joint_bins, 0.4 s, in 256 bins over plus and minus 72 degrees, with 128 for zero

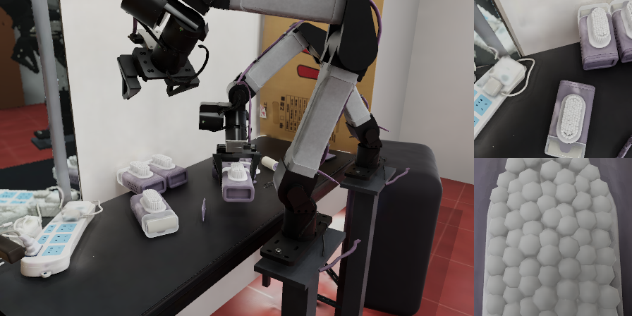R joints 40 121 79 -44 -39 -86, 235 101 57, -36 52 -78, 80 60 3, 72. L joints 36 71 78 -64 32 44, 287 329 311, 70 -16 -70, -28 -96 -6, 89. Camera -272 868 447, 52 -79 -34, -83 -55 0

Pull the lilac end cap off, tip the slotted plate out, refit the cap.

128 130 127 130 128 128 148 128 128 128 128 128 128 255
